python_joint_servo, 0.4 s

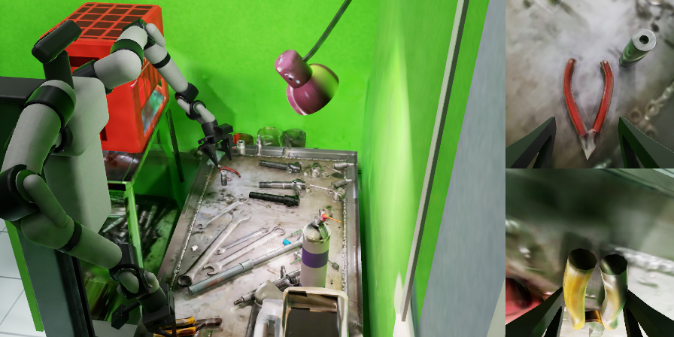R joints -56 73 -98 -110 -102 -16 -17, 289 -256 16, 33 11 -94, -32 95 -1, 48. L joints -27 93 -72 -82 48 -28 -34, 271 463 42, 43 -43 -80, -71 -71 0, 53. Camera 628 -1183 1077, -13 83 -54, 99 15 0
right.servo_j([-0.969, 1.279, -1.704, -1.922, -1.787, -0.282, -0.305])
right.gripper.move(0.048)
left.servo_j([-0.478, 1.624, -1.264, -1.432, 0.840, -0.487, -0.597])
left.gripper.move(0.053)

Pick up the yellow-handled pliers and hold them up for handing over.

right.servo_j([-1.042, 1.335, -1.711, -1.995, -1.773, -0.337, -0.293])
right.gripper.move(0.004)
left.servo_j([-0.512, 1.651, -1.251, -1.433, 0.795, -0.521, -0.682])
left.gripper.move(0.055)
